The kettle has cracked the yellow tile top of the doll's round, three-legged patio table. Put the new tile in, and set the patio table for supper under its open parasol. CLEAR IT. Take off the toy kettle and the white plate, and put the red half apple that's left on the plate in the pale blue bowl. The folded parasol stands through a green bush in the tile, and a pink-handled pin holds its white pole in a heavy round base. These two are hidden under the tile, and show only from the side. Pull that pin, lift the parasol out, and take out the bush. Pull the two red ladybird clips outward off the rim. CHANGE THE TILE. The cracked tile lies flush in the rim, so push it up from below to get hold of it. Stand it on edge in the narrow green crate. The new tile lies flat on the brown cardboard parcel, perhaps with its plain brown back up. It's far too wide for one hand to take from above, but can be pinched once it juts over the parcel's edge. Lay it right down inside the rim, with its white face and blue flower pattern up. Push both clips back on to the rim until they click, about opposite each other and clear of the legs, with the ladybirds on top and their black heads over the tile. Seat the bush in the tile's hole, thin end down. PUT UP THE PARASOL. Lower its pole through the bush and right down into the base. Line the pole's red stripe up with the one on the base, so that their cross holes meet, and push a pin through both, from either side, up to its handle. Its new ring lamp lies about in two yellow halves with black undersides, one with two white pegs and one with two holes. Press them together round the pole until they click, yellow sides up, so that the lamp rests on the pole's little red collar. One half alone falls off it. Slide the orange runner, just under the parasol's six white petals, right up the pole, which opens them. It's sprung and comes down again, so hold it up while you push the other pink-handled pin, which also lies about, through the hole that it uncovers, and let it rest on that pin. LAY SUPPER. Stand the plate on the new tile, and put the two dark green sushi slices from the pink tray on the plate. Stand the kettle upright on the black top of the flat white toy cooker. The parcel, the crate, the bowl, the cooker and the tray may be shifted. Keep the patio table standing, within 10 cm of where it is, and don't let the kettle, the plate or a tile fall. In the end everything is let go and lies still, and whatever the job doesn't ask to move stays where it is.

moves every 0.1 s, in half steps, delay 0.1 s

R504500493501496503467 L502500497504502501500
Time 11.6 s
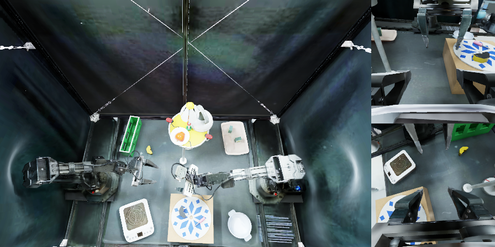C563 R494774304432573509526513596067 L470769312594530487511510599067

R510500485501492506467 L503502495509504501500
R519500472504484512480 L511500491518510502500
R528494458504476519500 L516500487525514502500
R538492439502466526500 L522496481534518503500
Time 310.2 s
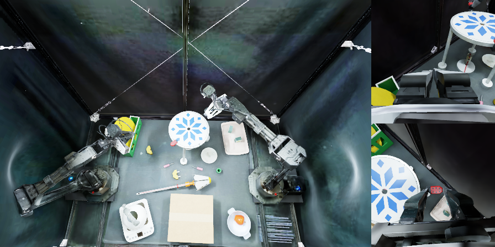C563 R537751396466587535572500570040 L440744360564545561431501572000

R498512496
R495510497
R498510496
R498512496
R498510496
R496512495
R496512495
R497510498
R495510497
R496512495
R495510497
R498510496
R496510495
R496510495
R498512496
R497510498
R496512495
R495508497
R498512496
R496512495
R497510498
R497510498
R495510497
R494510494
R494508494
R491510489
R487512487
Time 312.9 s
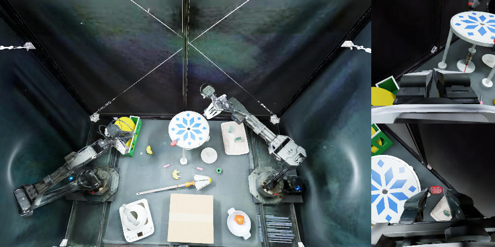C563 R536751396466587535572500570040 L440744360564545561431501572000

R484510484
R483510482
R486510486
R486512486
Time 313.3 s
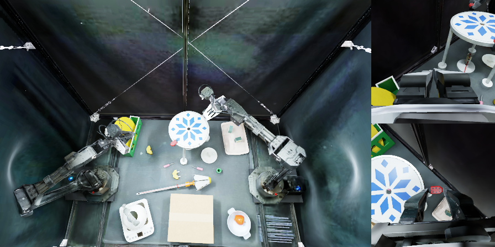C563 R534751394466587535572500570040 L440744360564545561431501572000

R486512486
R482510483
R480512480
R476510475
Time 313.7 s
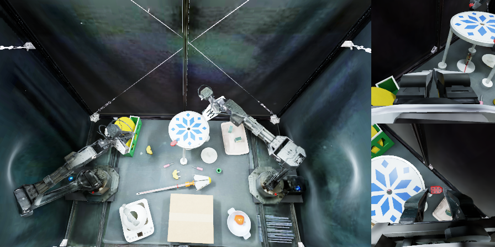C563 R534751394467587536573499569040 L440744360564545561431501572000

R473510472
R469512470497494501490
R466512465497494501490
R500500500500500500490
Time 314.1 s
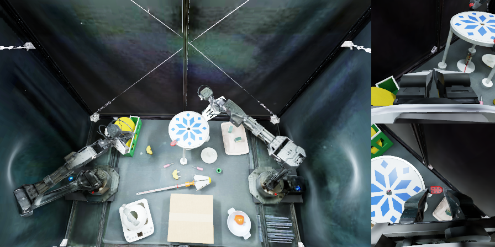C563 R534751394468587537573498568040 L440744360564545561431501572000

hold
R495502497
R495504497
R495502497
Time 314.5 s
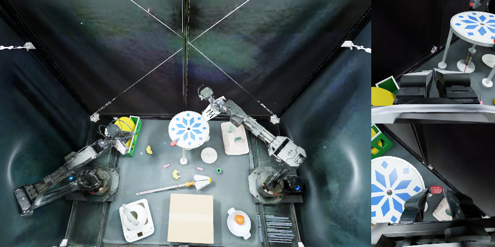C563 R534750394467587537574499567040 L440744360564545561431501572000

R497506498
R496504499
R496506502
R496508502
R493510500
R491510499
R487512494
R485512490
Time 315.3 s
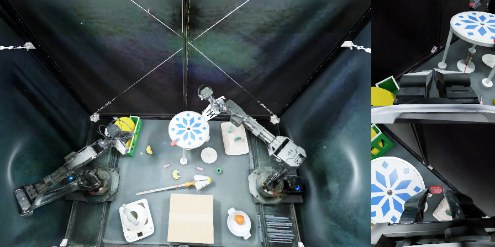C563 R534750394467587537574499568040 L440744360564545561431501572000

R481510485
R476510482
R476510482
R472512474
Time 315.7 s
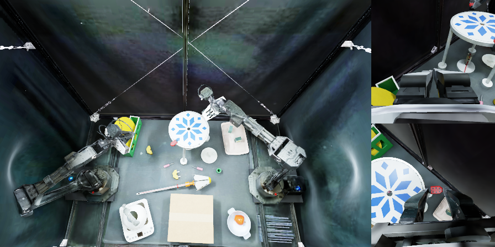C563 R534750394468587538575498567040 L440744360564545561431501572000

R468512472
R467512471498494499490
R462514470497494501490
R459516468497492501490
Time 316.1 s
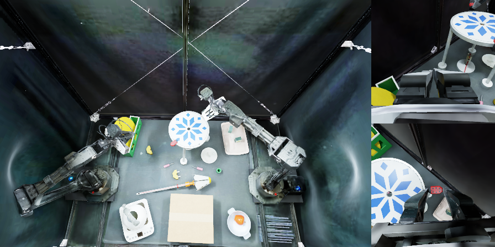C563 R534750394469586540575497566040 L440744360564545561431501572000

R454518465496492499490
R451518462496492499490
R500500500500500500490
hold
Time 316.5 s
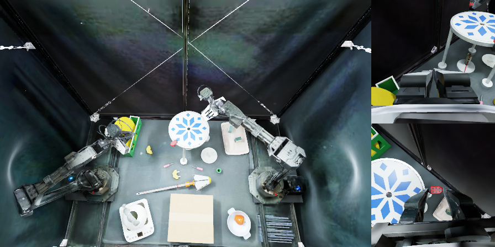C563 R534750394470586540576496565040 L440744360564545561431501572000

R495502497
R494502498
R495504497
R494504498
R496506499
R496506502
R500514507496494499490
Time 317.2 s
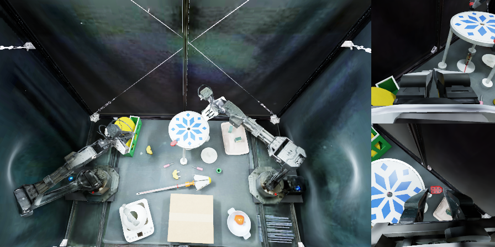C563 R534750394469586540576497565040 L440744360564545561431501572000

R502520508496492499490
R502524511494494498490
R504524512494496498490
R504526512494496498490
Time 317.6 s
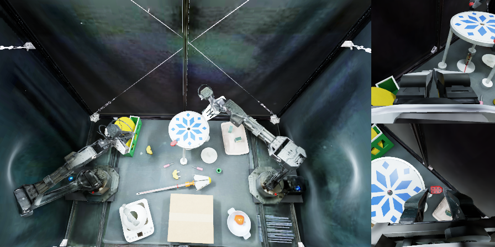C563 R534750394467587537573499568040 L440744360564545561431501572000

R506524513494494498490
R500524507494494498490
R494522501
R493518500
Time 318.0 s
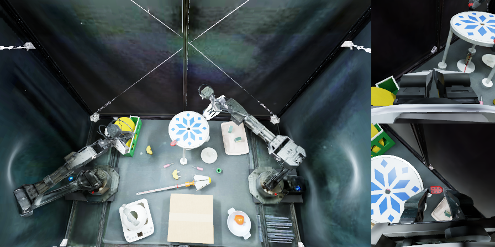C563 R534751395465587535571501571040 L440744360564545561431501572000

R494518501
R496518502
R496518502
R496518502
R496520502
R496518502
R496520502
R496518502
R494520501
R496518502
R496520502
R496518502
R497514501
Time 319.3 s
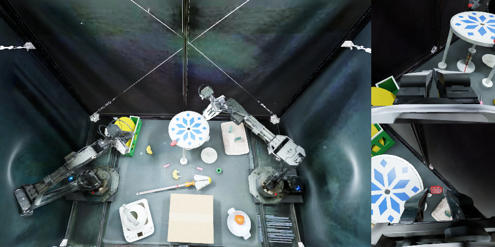C563 R534752395465587534571501571040 L440744360564545561431501572000

R497506501
R497504501
hold
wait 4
R500498500
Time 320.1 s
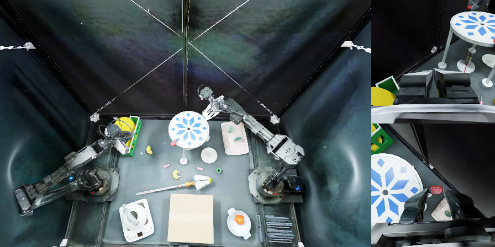C563 R534753395466588533571501571040 L440744360564545561431501572000

R499498497
R503494499
R504490501
R503488499
R504488501
R505488503
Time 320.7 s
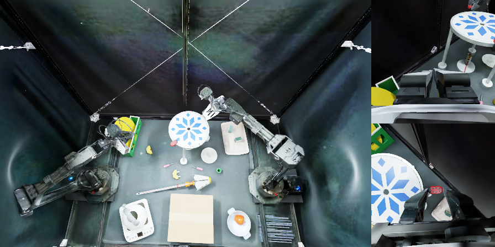C563 R534753395466588533571501571040 L440744360564545561431501572000

R503490502
R505490503
R503492502
R503494502
R503492502
R503494502
R503492502
R503492502
R503492502
R503494502
R503496502
R503492502
R502492501
R502494501
R503494502
R503494502
R502494501
R502494501
R503496499
R503496499
R502496501
R502496501
R502496501
R503494499
R502496501
R502496501
R501494498
R499496497
R496496495
R494496494
R489496488
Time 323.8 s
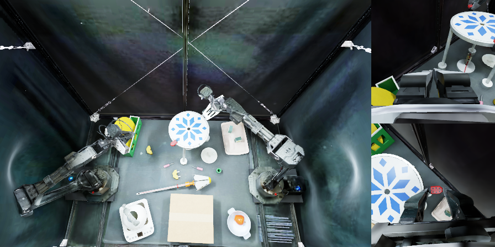C563 R534752395466588533571501571041 L440744360564545561431501572000

R487496484
R487496484
R488494485
R488494485
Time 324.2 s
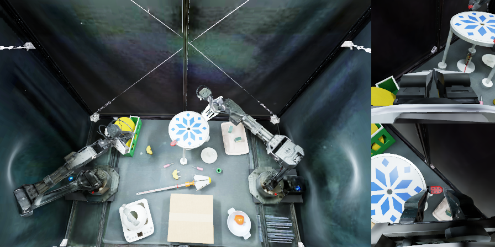C563 R533752393466588533571501571041 L440744360564545561431501572000

R485494483
R483494482
R486496481
R487494484
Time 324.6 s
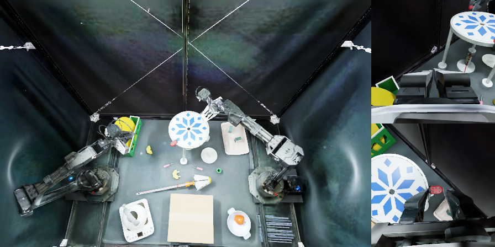C563 R531752392466588533571500570041 L440744360564545561431501572000

R485496483
R485496483
R488494485
R488494485
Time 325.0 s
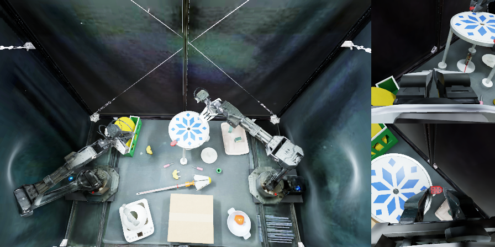C563 R529752390466588533571501571041 L440744360564545561431501572000

R488496485
R488494485
R487496484
R487496484
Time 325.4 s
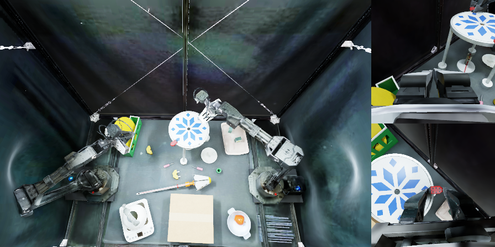C563 R529752390467588534571500570041 L440744360564545561431501572000

R487494484
R488496485
R487494484
R488496485
R488496485
R487496484
R488496485
R488496485
R488494485
R488494485
R487494484
R487494484
R488496485
R488496485
R488494485
R488494485
R488494485
R488496485
R487496484
R488494485
R488494485
R490496486
R500500500500500500490
R500500500
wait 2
R497500498500500500517
R497498498500500500517
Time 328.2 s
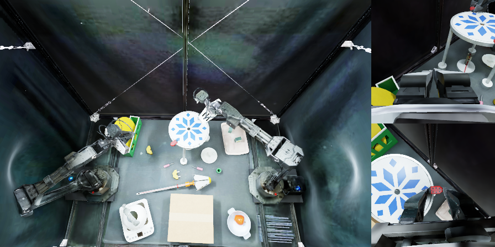C563 R529752389467588534572500570041 L440744360564545561431501572000

R498498499500500500514
R506500506
R507492507
R510484507502502501500
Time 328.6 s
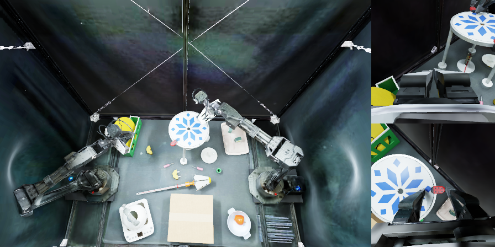C563 R527751388466588534571500571056 L440744360564545561431501572000

R512470503
R516460501
R527464484499498497500
R536470471497494493500
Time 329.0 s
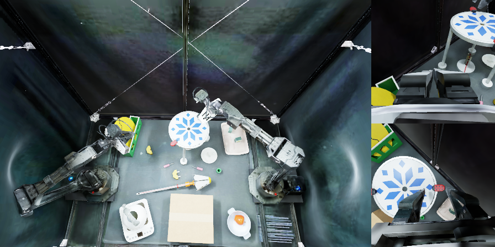C563 R528746386465588534570501571056 L440744360564545561431501572000

R543488454496488492500
R550506442497486491500
R549516444497486491500
R546530444497486491500
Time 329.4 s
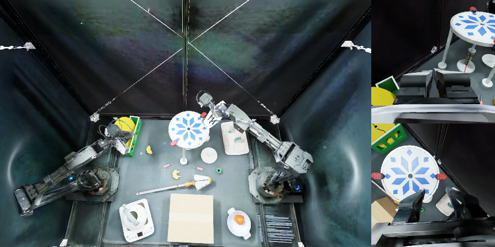C563 R533741377465589530565500576056 L440744360564545561431501572000

R546540442494484491500
R547548440494484491500
R535538461496490492500
R533546462496490492500
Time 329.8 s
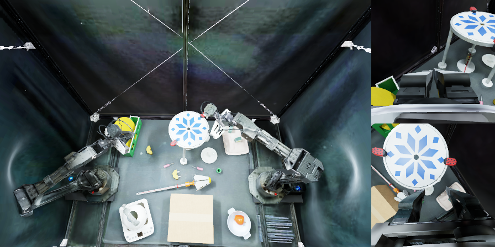C563 R539744365464590525556500583056 L440744360564545561431501572000

R532560456497486491500
R534568446495484489500
R525556462496488492500
R525560466496488492500
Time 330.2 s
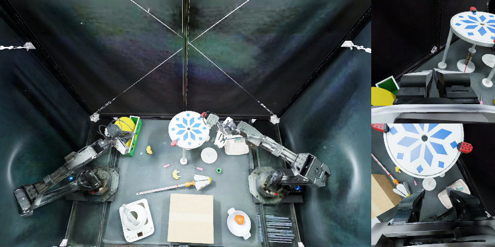C563 R543751356464591520549499587056 L440744360564545561431501572000

R527572463496488492500
R530580455497486491500
R522566467498490492500
R524566468497490493500
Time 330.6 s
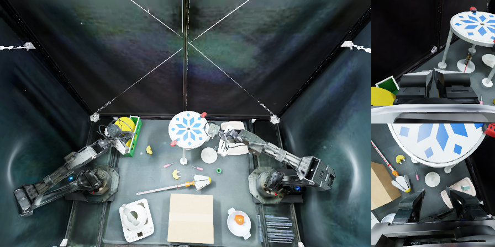C563 R546759348464592517541500591056 L440744360564545561431501572000

R526576464496488492500
R529582457496486492500
R525570466497490491500
R525568466497490493500
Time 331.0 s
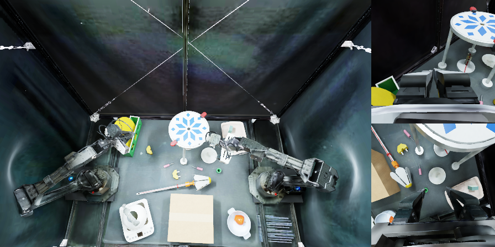C563 R549768340464592513533500594056 L440744360564545561431501572000

R530576462497488493500
R530580458497486493500
R527570467498490492500
R526562472497492493500
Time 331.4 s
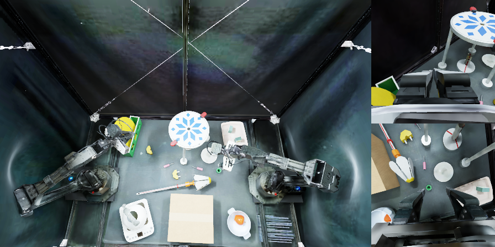C563 R551777333463592510526500597056 L440744360564545561431501572000

R528558476497494493500
R526554479497494493500
R525550483498494492500
R523544487498496492500
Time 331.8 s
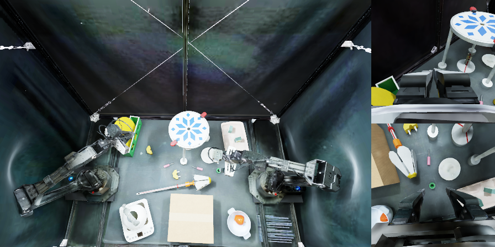C563 R553783328462592508521500598056 L440744360564545561431501572000

R524540489498498492500
R519534496498500492500
R519532496498500492500
R521532494497498493500
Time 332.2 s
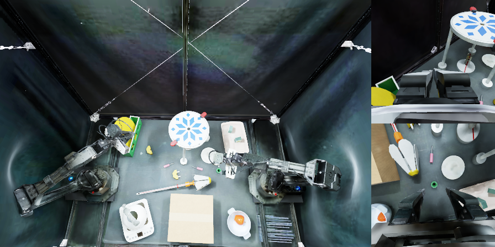C563 R554786326462592507518500598056 L440744360564545561431501572000

R522534493497498493500
R523536494498498492500
R521532497498500492500
R517528499498500492500
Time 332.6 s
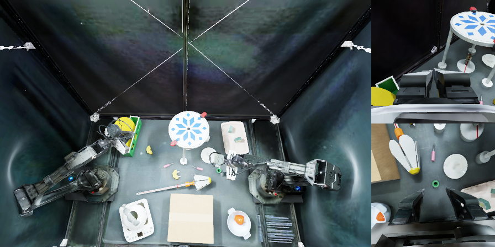C563 R555788324462592506517501599056 L440744360564545561431501572000

R517524504498502492500
R518524502498502492500
R518524502498502492500
R517524504498500492500
R517524504498500492500
R517524504498502492500
R517524504498502492500
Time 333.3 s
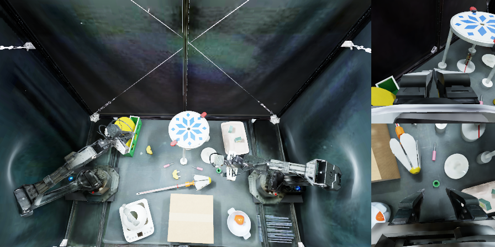C563 R555788324462592506516501599056 L440744360565545561431501572000

R517524504498502492500
R517524504498502492500
R519524503498502492500
R519524503498502492500
R517524504498502492500
R517522504498502492500
R517524504497502491500
R517522504498502492500
R517522504498502492500
R517524507499502490500
R518524505499502490500
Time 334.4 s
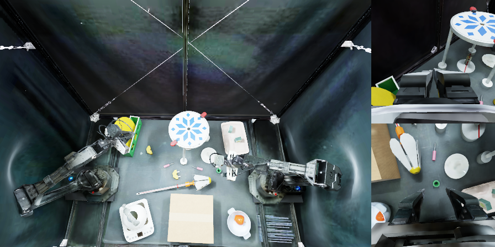C563 R555788324462592506516501599056 L440744360564545561431501572000

R517522504497502491500
R517522504497502491500
R514522504498502492500
R516522506498502492500
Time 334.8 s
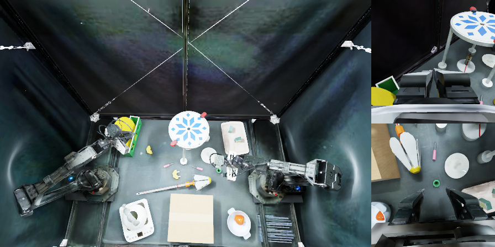C563 R556789323462592505516501599056 L440744360564545561431501572000

R514522507498502492500
R514522507498502492500
R514530507498502492488
R513536509498504492488
R512554511498504489493
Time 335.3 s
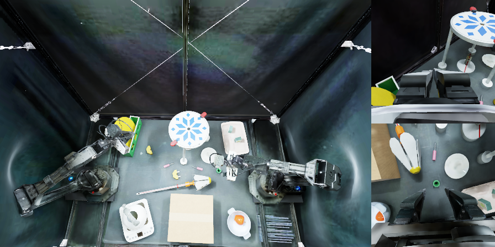C563 R555789324462592506516501599049 L440744360564545561431501572000

R516570513498506489500
R516576513498506489500
R516572513498506489500
R518566512498504489500
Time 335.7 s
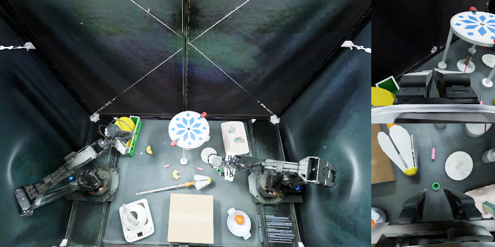C563 R554796325463593506517500599045 L440744360564545561431501572000

R521550509497504491500
R521544509498504492500
R522544510498504492500
R522544510498504492500
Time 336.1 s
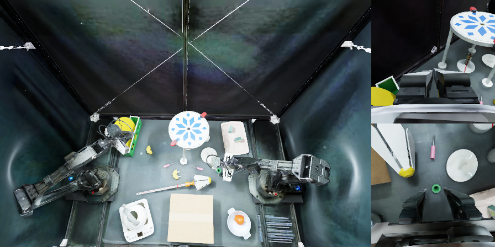C563 R553801325463593506517500599045 L440744360565545561431501572000

R522542507497504491500
R524536507498504489500
R523536506498504489500
R521536504498502492500
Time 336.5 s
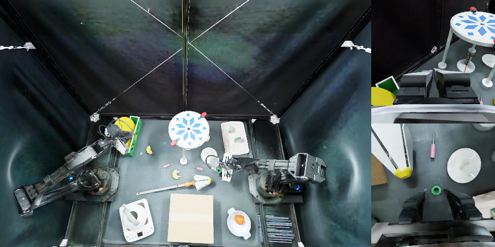C563 R553804325463593506517500599045 L440744360565545561431501572000

R521534504498504492500
R521530504498502492500
R525528502498502492500
R522526503498502492500
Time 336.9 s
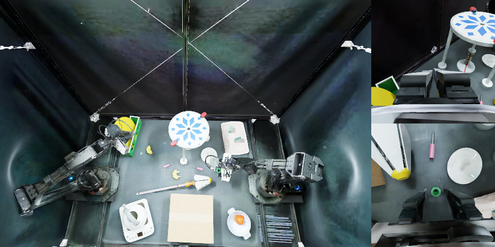C563 R552805326463593506517500598045 L440744360565545561431501572000

R525526502497502491500
R525524502497502491500
R525522502498502492500
R527524503498502489500
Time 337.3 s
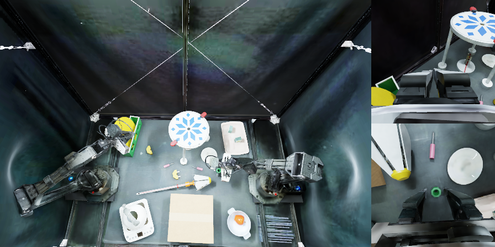C563 R552806326463593506517500598045 L440744360565545561431501572000

R525522502499502490500
R524522504498502492500
R523522501498502492500
R523522501498502492500
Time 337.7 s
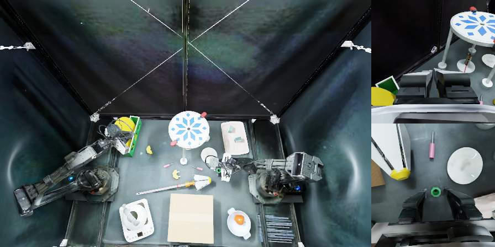C563 R552806326463593507517500598045 L440744360565545561431501572000

R525522502498502492500
R525522502497502491500
R525522502497502491500
R525522502498502492500
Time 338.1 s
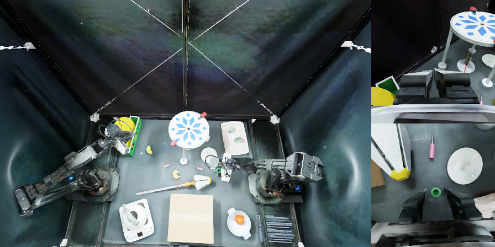C563 R552806326463593506518500598045 L440744360565545561431501572000

R524522504498502492500
R524522504498502492500
R525522502498502492500
R525522502498502492500
R524522504498502492500
R524522504498502492500
R525522502497502491500
R527522503498502492500
R524522504498502492500
